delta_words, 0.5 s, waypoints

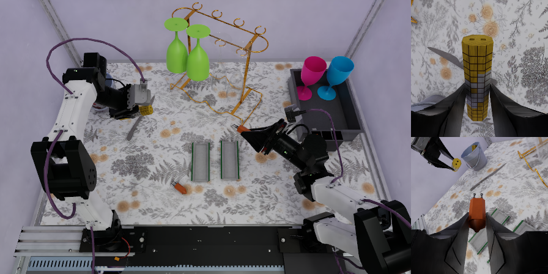R 120 740 447, -75 -7 65, 52 56 65, 20. L -242 773 548, 56 79 24, 5 25 -97, 30. Camera 945, -1 86 50, 100 1 0

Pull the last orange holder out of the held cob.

R right 17 up 22 away 14 tipnear 5 tipleft 6 close 20 L left 34 up 38 away 44 tipaway 11 ccw 22 tipright 14 close 15
